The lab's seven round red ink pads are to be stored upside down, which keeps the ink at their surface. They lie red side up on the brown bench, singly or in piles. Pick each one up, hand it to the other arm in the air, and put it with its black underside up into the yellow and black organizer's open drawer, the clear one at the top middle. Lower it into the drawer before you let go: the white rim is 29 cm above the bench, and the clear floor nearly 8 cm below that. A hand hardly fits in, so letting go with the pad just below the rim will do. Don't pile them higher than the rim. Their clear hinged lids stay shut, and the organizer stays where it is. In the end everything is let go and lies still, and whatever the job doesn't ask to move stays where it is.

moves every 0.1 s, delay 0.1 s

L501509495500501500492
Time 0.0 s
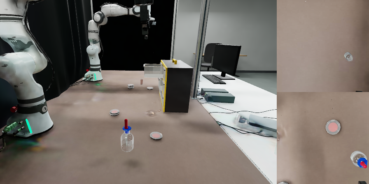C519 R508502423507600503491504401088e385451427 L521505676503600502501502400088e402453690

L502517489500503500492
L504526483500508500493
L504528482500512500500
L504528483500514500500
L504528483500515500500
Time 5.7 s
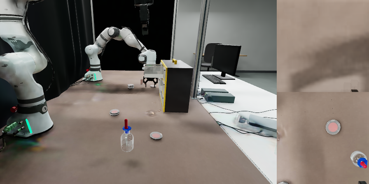C519 R508502423507600503491504401088e385451427 L530617613499600500400499508080e445490671

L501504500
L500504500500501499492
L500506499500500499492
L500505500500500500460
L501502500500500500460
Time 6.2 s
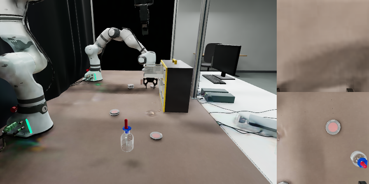C519 R508502423507600503491504401088e385451427 L530620613500600500400500509071e446491671

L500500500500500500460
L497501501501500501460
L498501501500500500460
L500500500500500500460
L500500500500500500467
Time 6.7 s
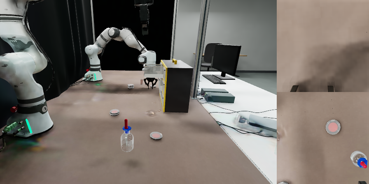C519 R508502423507600503491504401088e385451427 L531618613501600500400501508028e446491671

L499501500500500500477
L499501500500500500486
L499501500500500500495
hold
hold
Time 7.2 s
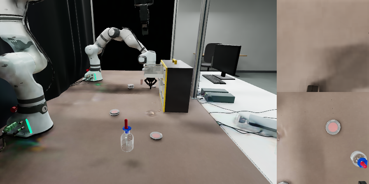C519 R508502423507600503491504401088e385451427 L531618613501600500400501508001e445491671

L499491502500500500505
L500482503500500500505
L503472510500500501540
L506470515500500501540
L509475521500500501540
L509480522500501501540
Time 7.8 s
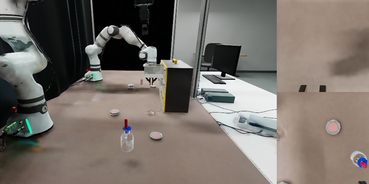C519 R508502423507600503491504401088e385451427 L533608618501600501400501508021e443486673

L508483521499501501540
L508486518499500501540
L506489515499500501538
L504492511500500501529
L503493508500500501521
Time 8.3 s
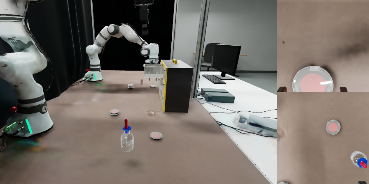C519 R508502423507600503491504401088e385451427 L538601628500600500400500508063e443483678

L503494507500501501512
L503495505
L502496505
L502495505
L502495505
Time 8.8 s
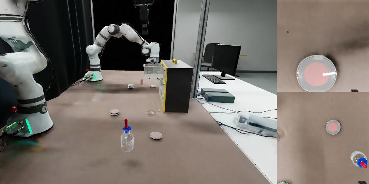C519 R508502423507600503491504401088e385451427 L540600631500600501400500509080e443483680

L502495505
L501496504
L500497502
L500497501
L499497499
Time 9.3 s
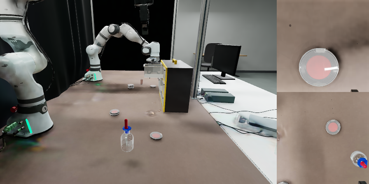C519 R508502423507600503491504401088e385451427 L541599633500600501400500509080e443483680

L499497499
L500498500
L500498500
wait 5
L499509498
L498518496
